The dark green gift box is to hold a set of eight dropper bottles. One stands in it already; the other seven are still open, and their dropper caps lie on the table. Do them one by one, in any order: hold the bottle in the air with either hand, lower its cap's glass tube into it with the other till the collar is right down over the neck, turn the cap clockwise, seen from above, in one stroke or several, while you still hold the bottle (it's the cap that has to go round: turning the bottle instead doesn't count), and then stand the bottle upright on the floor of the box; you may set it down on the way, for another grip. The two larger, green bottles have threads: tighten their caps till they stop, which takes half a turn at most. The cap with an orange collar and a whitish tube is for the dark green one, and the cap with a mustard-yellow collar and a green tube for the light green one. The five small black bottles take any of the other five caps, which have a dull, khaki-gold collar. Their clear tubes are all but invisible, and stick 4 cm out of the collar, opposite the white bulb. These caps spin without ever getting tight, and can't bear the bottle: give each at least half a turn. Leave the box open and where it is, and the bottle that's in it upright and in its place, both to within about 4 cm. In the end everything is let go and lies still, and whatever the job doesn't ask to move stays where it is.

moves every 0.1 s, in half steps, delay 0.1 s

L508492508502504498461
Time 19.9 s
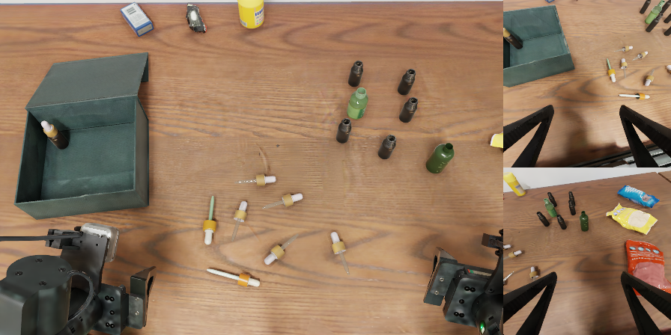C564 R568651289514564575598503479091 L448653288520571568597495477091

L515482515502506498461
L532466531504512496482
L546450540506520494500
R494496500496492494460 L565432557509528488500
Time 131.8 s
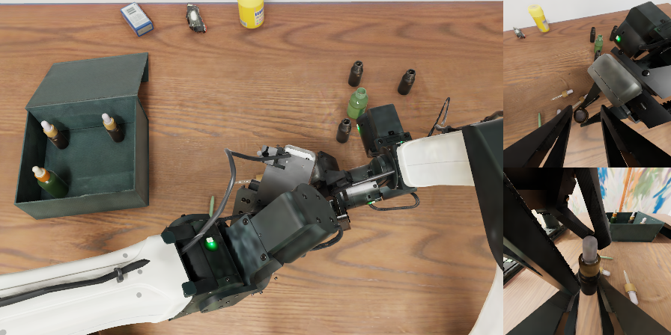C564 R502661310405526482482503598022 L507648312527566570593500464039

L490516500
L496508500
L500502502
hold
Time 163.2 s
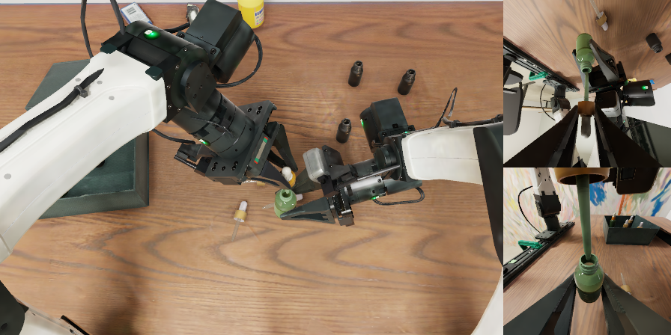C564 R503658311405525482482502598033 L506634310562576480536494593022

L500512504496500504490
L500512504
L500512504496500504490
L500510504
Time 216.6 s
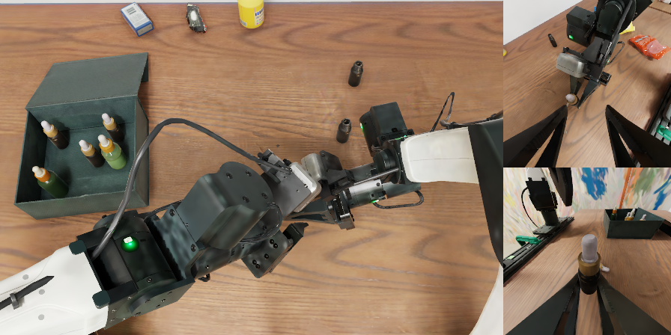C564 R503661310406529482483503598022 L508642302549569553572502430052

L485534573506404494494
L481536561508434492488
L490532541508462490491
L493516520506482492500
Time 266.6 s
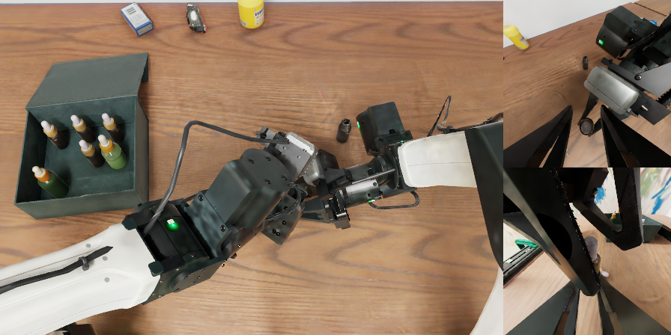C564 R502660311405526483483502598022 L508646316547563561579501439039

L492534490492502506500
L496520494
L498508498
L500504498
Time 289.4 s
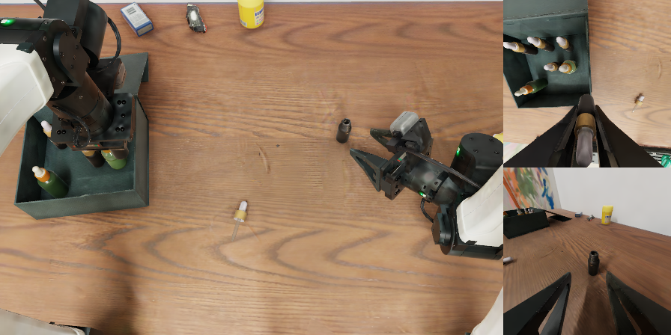C564 R539669344433526569572502569049 L437644333497599515600502506022

R491524518 L380488546504502496490
R491518514 L382486548504502496490
R493512512 L382486548504500498490
R492508510 L406504541506502498490
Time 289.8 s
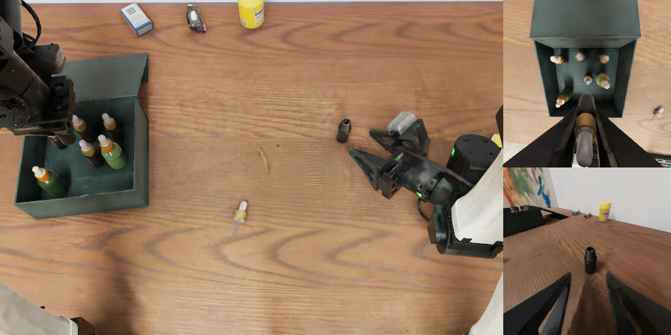C564 R539671345434527570573502568049 L415644340497599514599501512022

R492508508 L427520532506504498490
R492508508 L461530522506506498490
R492508508 L485532519506506498490
R492508506 L498526510506506496490
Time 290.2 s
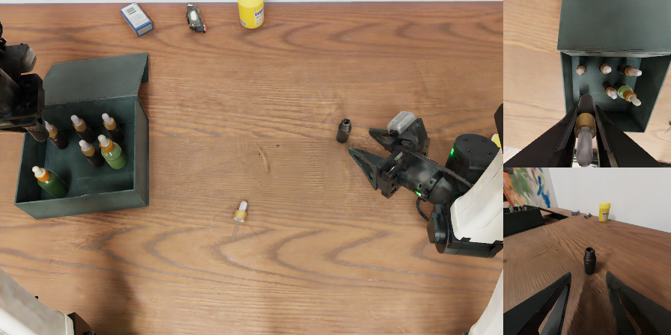C564 R539671346434527570573502568049 L405649344496599516599502513022

R496504504 L504530498502504494490
L504522496500504494490
L502514498500504496490
L502508498
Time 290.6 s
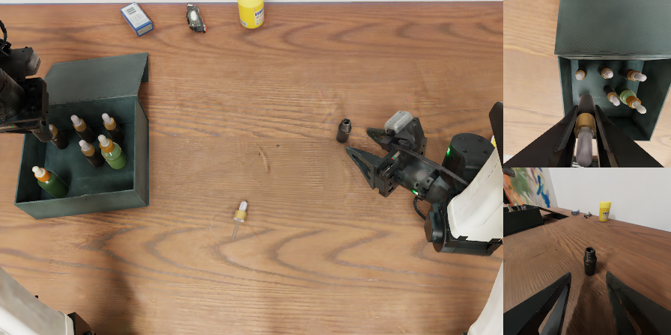C564 R538671347434527570573502568049 L406652344497599516599502512022

L502506498
L502506498
L502504498
L500504498
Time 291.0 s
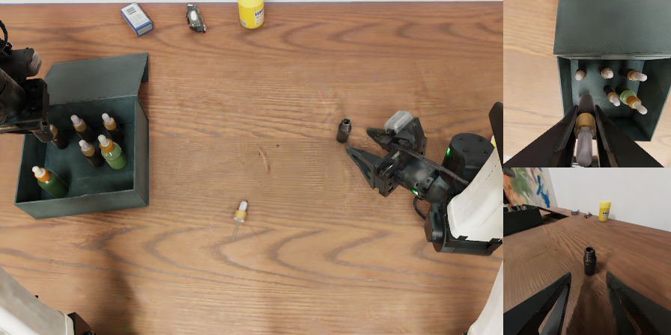C564 R538672347434527570573502568049 L406652344497599516599501511022

hold
hold
hold
hold
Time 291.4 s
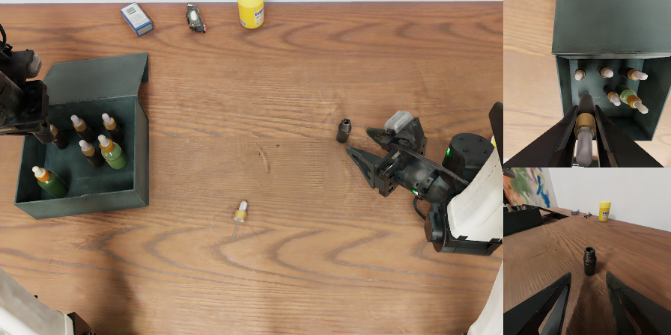C564 R538672347434527570573502568049 L406653343498599516599500510022

hold
hold
L500516498
L502534494
L504558492
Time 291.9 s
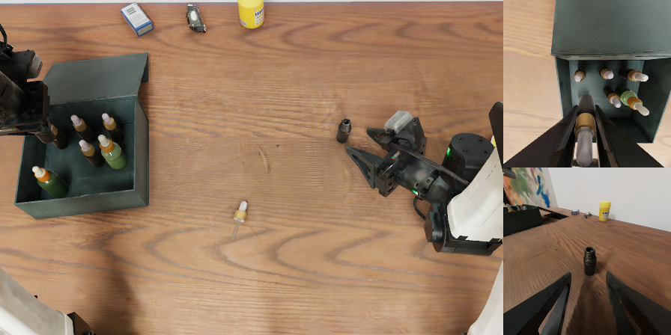C564 R538672347434527570573502568049 L406655344498599517599500510022

L504574492
L502576494
L504574490494500498490
L502556494
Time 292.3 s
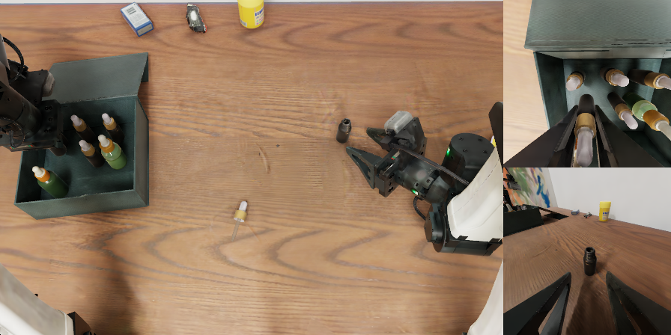C564 R538672347434527570573502568049 L406666343498598517599500510022

L502542496
L502530498
L502526496
L500518496
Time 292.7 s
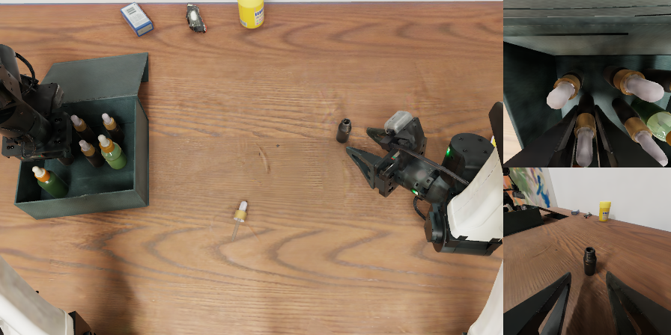C564 R538672347434527570573502568049 L406673343498599517599500510022

L502510498
L502508498
L500508498
L500504498498498500515
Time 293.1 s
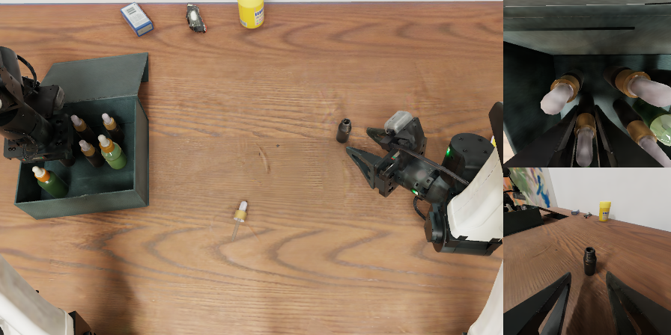C564 R538672347434527570573502568049 L406674343498599517599500510022

L500502498498498500515
L500488498498498500511
L500474498
L500448500
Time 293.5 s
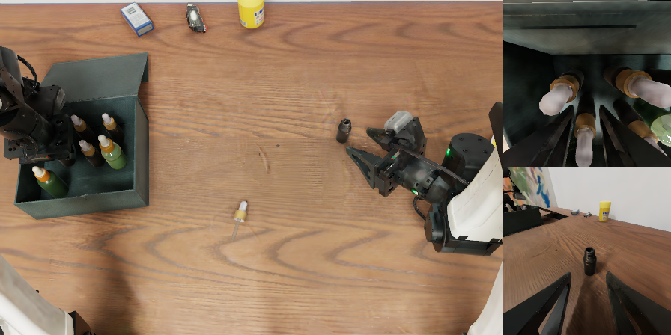C564 R538672347434527570573502568049 L406674342499599515599500510036

L496420508
L491384522510500506500
L489358529514500507500
L509358524514502507512
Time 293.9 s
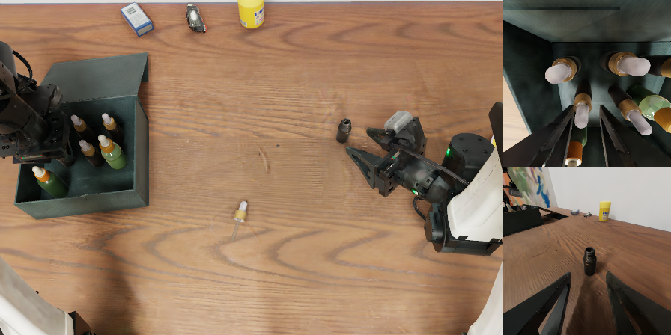C564 R538672347434527570573502568049 L407665340501600509599498510036

L533372512512504507512
L570408495504508506506
L601436487500512508500
L615454478496512508500
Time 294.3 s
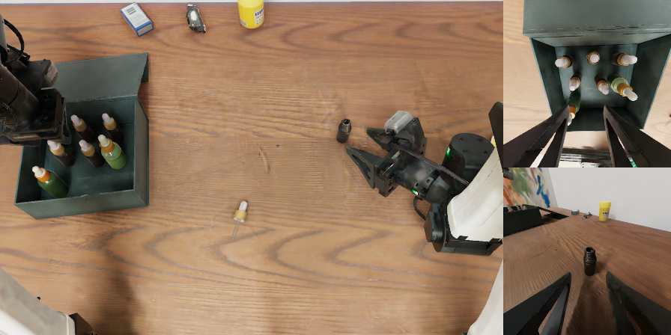C564 R538671347434527570573502568049 L417652339502600509600498504048

L619466466492510508500
L616480456490508508500
L614488454490508508500
L612496455490506508500
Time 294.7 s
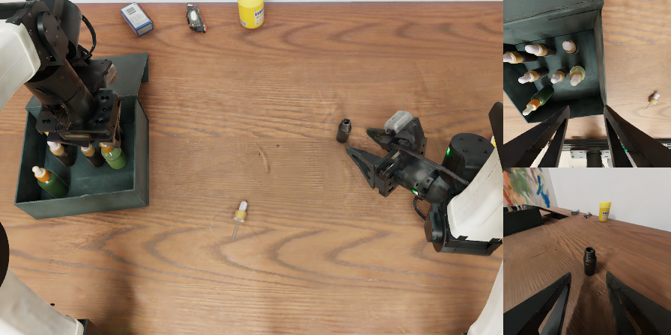C564 R538671347434527570573502568049 L440651334502600501600498492048

L610502455490506506500
L608510455490504506500
L608520455488504507500
L608534455486504507500
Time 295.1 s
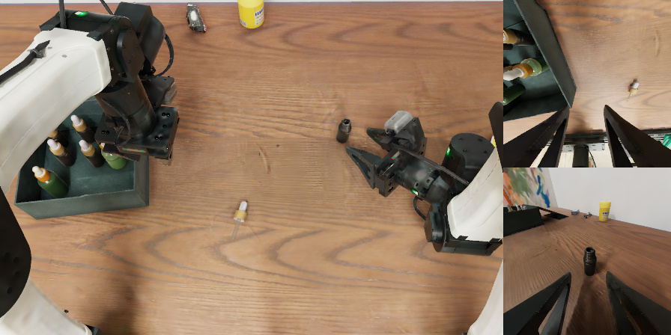C564 R538671347434527570573502568049 L460653327500600496598499483048

L608546455482506507500
L606550455482504507500
L608546459486504505500
L595536473492502500500
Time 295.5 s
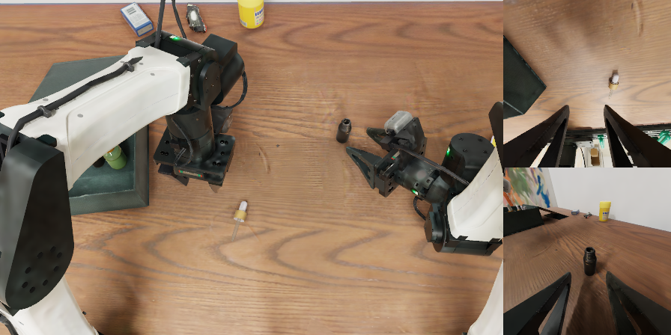C564 R538671347434527570573502568049 L477663318495599484597501475048

L586528488496500498500
L556522499
L536520504
L520508507
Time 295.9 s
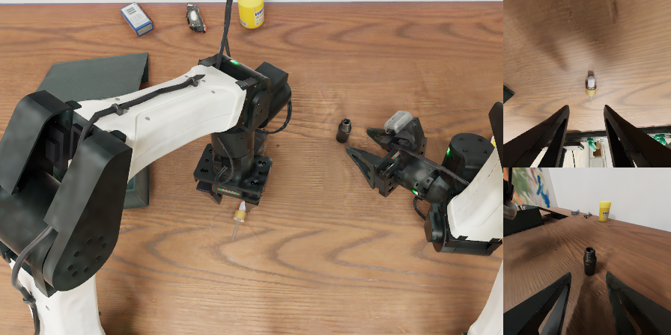C564 R538671347434527570573502568049 L486669316495598481596500473048

L512500503
L510498502
L510496502
L510496502
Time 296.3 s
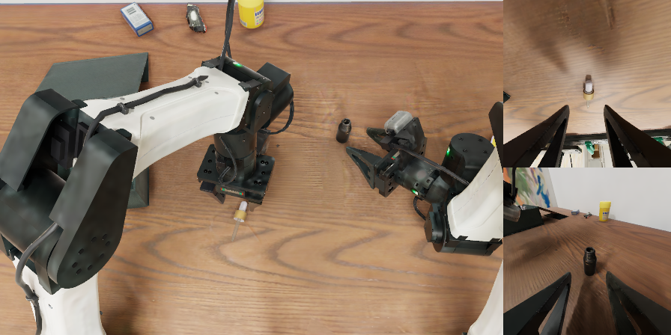C564 R538671347434527570573502568049 L486670317495598482597500474048

L510496502
L508496502
L506496504
L504494506
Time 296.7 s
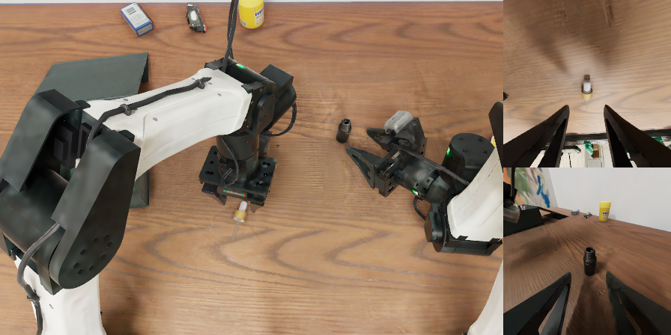C564 R538671347434527570573502568049 L487670316495598482597500475048

L504496504
L502498504
hold
hold
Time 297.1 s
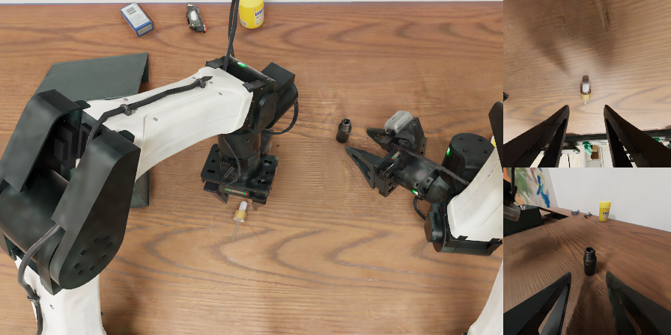C564 R538671347434527570573502568049 L488669317496598482597500475048

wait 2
R492508508 L498512498
R487516517 L496524496500502500500
R479526527 L494544490
R478532535 L485560479496504504500
R478526537 L481560473494504506500
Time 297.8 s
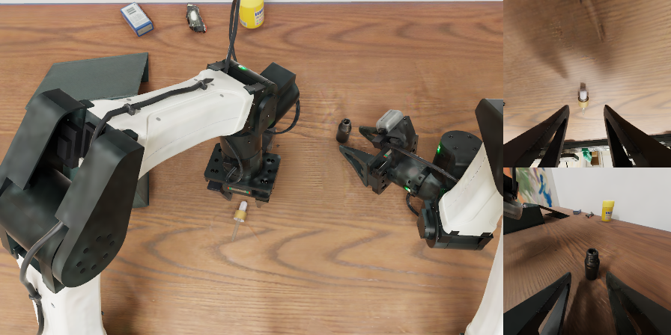C564 R534675350432526568571501570049 L489674318498599485597498475048

R480518535496506500500 L481550473494504506500
R491508524498508500500 L485530479494504504500
R503506514496508500500 L485518483494504504500
R508510506494508500500 L487512485496504504500
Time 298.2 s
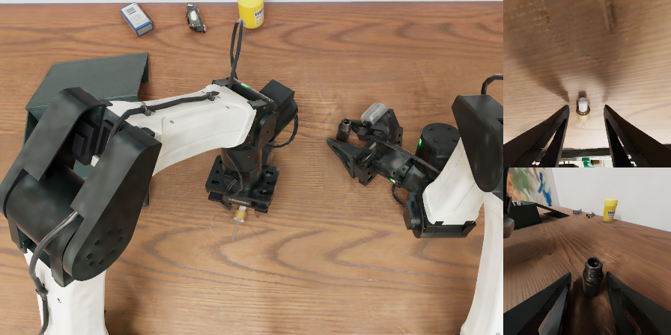C564 R531676354432526569571500570049 L489678317497599484597499474048

R508508506496506500500 L487512485496504504500
R506508504496506500500 L487512485496504504500
R506506504496506500500 L487512485496504504500
R506504504496504500500 L489508488
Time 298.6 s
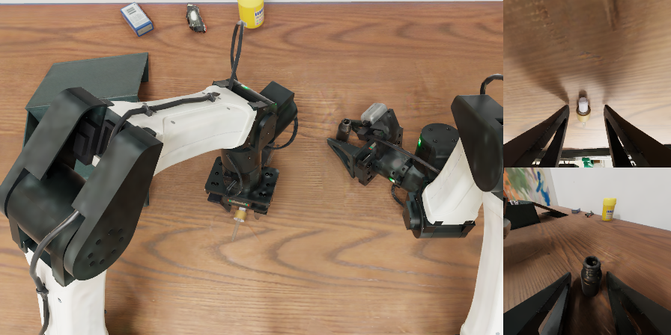C564 R531676354433526569572500569049 L488679316496599483597499474048

R504504502 L494506494
L496502498
L496502498
hold
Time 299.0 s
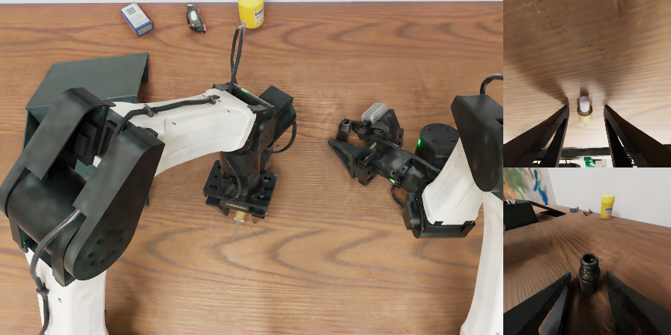C564 R532677354434527570573502568049 L487680315495598482596500473048

hold
hold
hold
R500498500500500500460 L500500502500498500461
R500498500500500500460 L502500500500498500461
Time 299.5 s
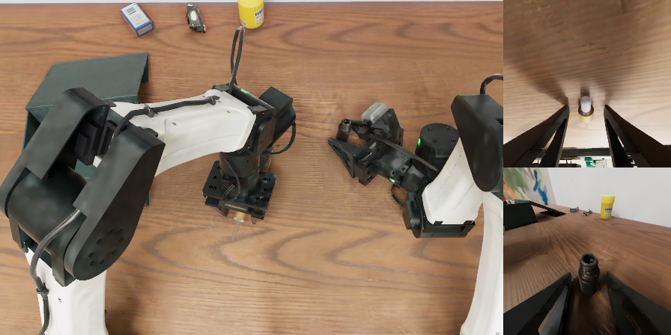C564 R532677354434527570573502568028 L487680315495598482596500472027

R500498500500500500482 L502500500500500498482
R500498500500500500489 L500500500500498500491
R500498500500500500489 L500500500500498500491
R500498500500500500489 L500500500500498500491
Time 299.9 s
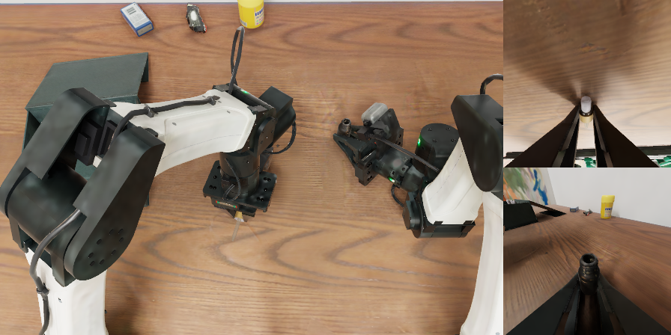C564 R532677354434527570573502568022 L487680315495598483596500472018

R502490500 L498488502
R504482498 L496476502
R504470496 L494448508
R504458494 L491422514
R503440488506498502490 L503402524505508482490
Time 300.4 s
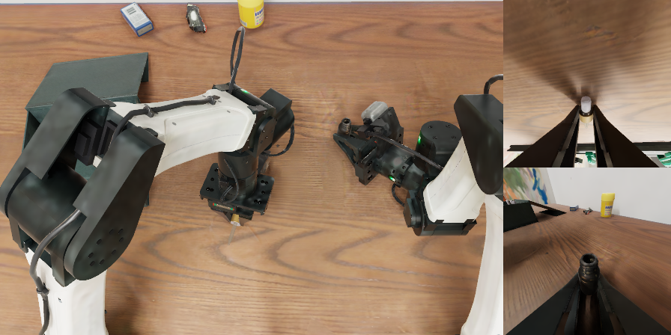C564 R532677354434529569573504568022 L485678312492597478596502472018

R503430482506496502490 L513392527504518468490
R488434463506482502490 L529404515499536448490
R473440443506466502490 L546420502495550430490
R454456424508450502490 L560428491496564414490
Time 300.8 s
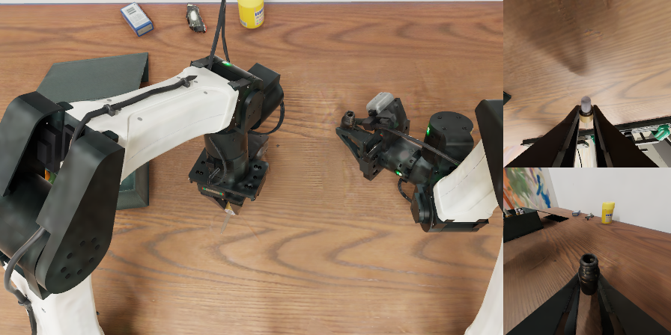C564 R531668351430529565569506572022 L486667314503597476591487461018

R442466411510440500490 L565428487499570402490
R433472401512434501490 L567422487509574393490
R429470399516432501490 L567418485515574389490
R429468399518432503490 L563410487527570387490
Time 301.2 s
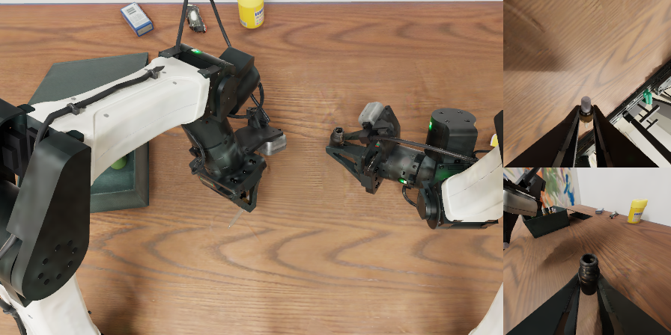C564 R523666338415531543548511587022 L493660312535588467560452436018

R431464407522432505490 L562402491536566384490
R438460423528438507490 L554390495546560384490
R443454437533444510490 L548382500554554383490
R449456442533448510490 L536376504563546385490
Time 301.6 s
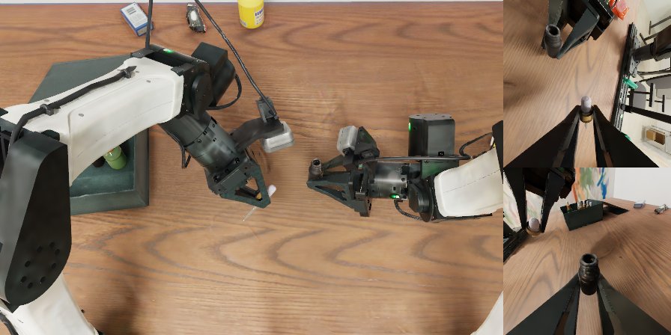C564 R514666324406531515521515597022 L500650311565567465511446417018

R453458446531450511490 L530370505569540385490
R456458452533454512490 L520370505571532390490
R458458458537456514490 L514372505573526394490
R464464466533464514490 L514400497562520411490
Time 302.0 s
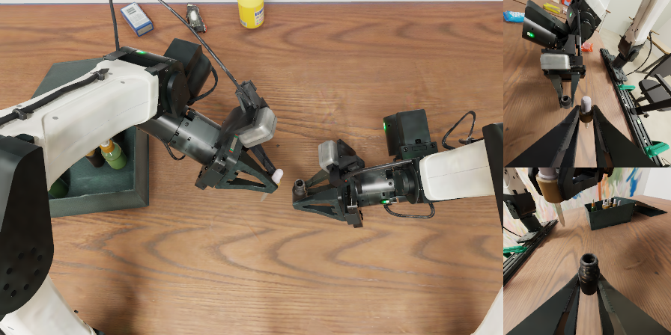C564 R508664315405531494499517599022 L503638313586540468475477406018

R471468475533470516490 L516424489552518423490
R477474483527476515490 L515456481533514446490
R479480483519480513490 L517474479522512463490
R484486491517486513490 L515486481511508475490
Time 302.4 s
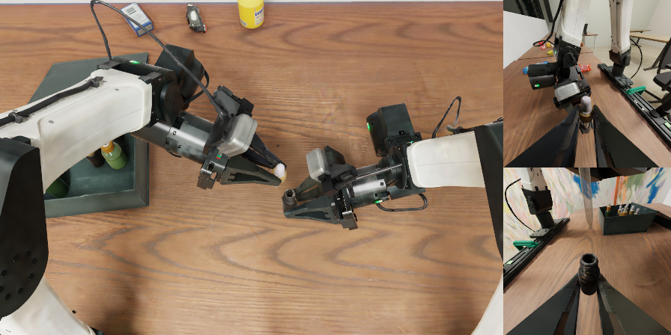C564 R504661311406530485487508599022 L504634311591524468466505406019

R488490493511490512490 L515490481503508482490
R492492494506494510490 L509486486499506486490
R492490494504494510490 L506482492499504486490
R492492494502496510490 L504480496499502486490
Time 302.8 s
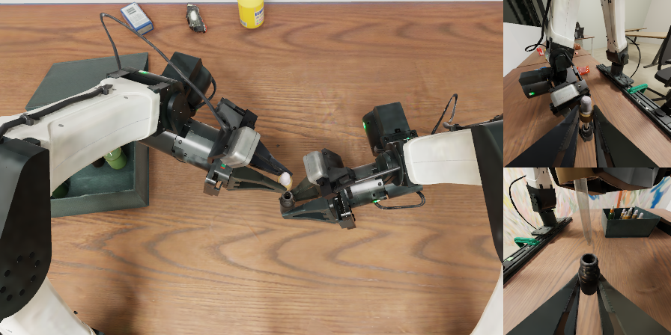C564 R504661311406529484485504599022 L506635310591523465463509408019

R492492496504496510490 L504480496497500488490
R494494496502496508490 L504480496495500488490
R498496494 L502478496496500490490
L502478498498500490490
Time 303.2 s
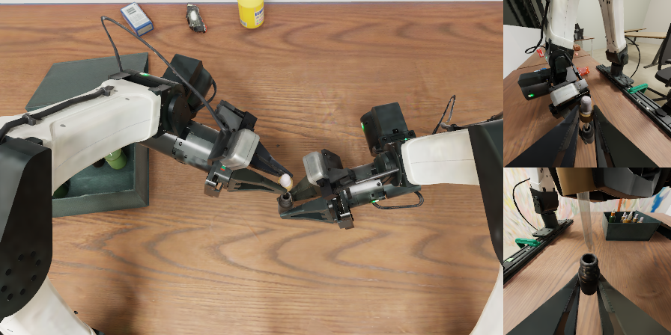C564 R503661311405526483483502599022 L506635309591521465463509408019

L502484500500500492490
L500488500
L500492498
L500496500
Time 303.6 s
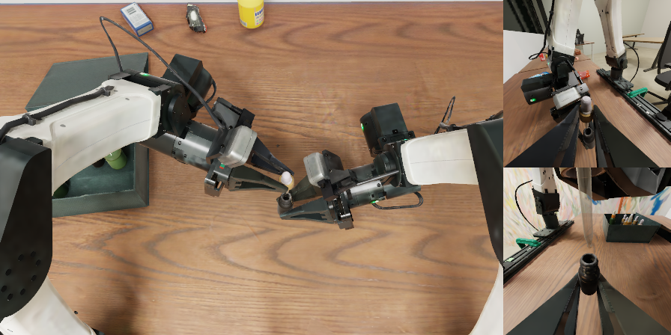C564 R503660310405525483483501598022 L506633309592517465463509408019

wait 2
L500506500500500502490
R502500502 L500516500498500502490
L500516500
L500514500
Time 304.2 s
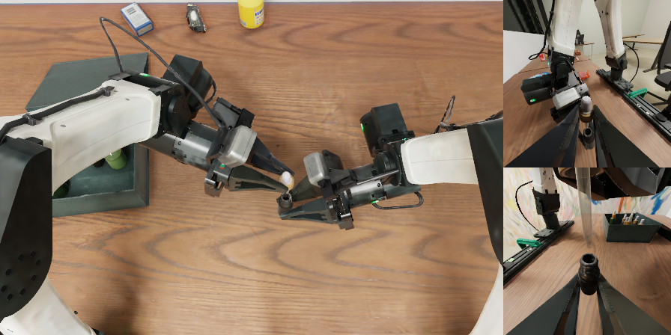C564 R503660310405525483482502598022 L506634309592517465463509407019

L500512502
L500512502
L500512502
L500512502
L500510502
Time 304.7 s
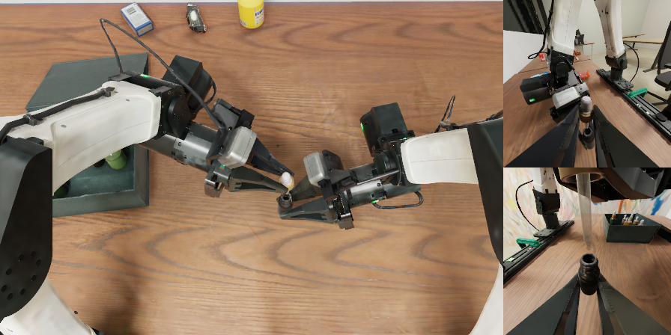C564 R503660310405525483482501598022 L506634309592517465463509407019

L500508502
L500504500
hold
hold
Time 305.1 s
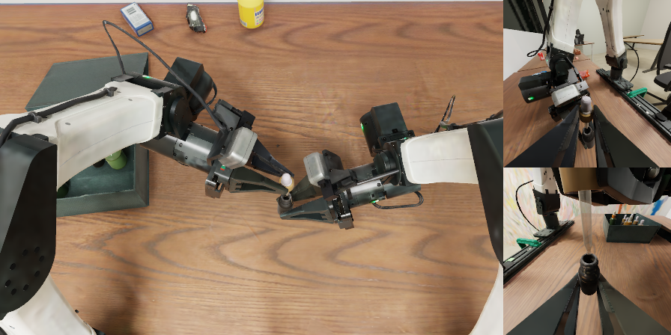C564 R503660310405525483482502598022 L506635309592517465463508407019

hold
L500508500498500502490
L500514502
L500516502496500502490
L500518502494500504490
L500518502494500504490
L500516502494500504490
